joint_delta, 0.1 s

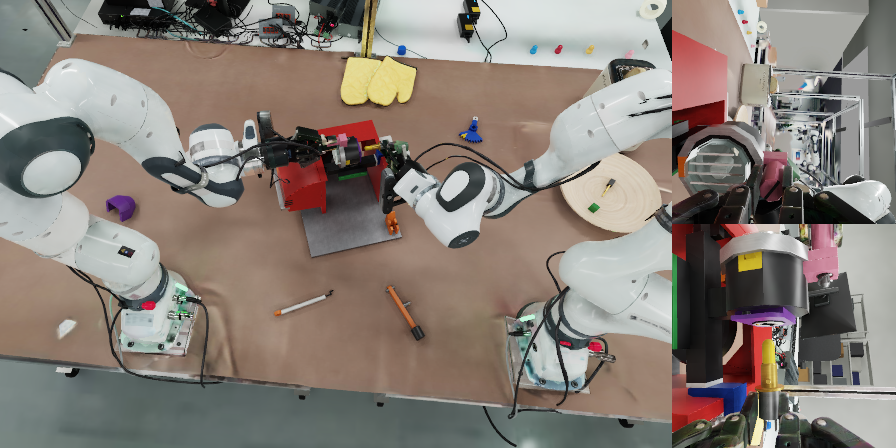R joints -31 29 89 -149 -143 115 51, 386 -58 237, 85 46 -26, 25 8 97, 18. L joints -16 -6 -23 -157 -143 112 70, 349 84 285, 30 -95 -1, 6 1 100, 18. Camera -283 28 1110, 44 3 -90, 9 -100 1

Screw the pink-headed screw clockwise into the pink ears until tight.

R512501488509498506495482 L500500500500500500500482
